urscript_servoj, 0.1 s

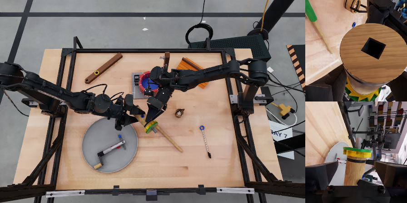R joints -8 110 67 0 -59 55, -87 1 163, -79 51 -34, -28 20 94, 79. L joints -11 85 36 28 -6 -116, -71 41 156, -8 -93 -36, 37 -37 85, 44. Camera -304 6 933, 36 -2 -93, -2 -100 2
servoj([-0.1368, 1.9126, 1.1740, 0.0025, -1.0299, 0.9665]) # right
rq_move(3) # right
servoj([-0.1977, 1.4759, 0.6207, 0.4840, -0.1066, -2.0163]) # left
rq_move(114) # left

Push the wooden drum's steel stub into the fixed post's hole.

servoj([-0.1580, 1.8064, 1.1602, -0.1643, -0.8301, 0.8131]) # right
rq_move(0) # right
rq_move(255) # left
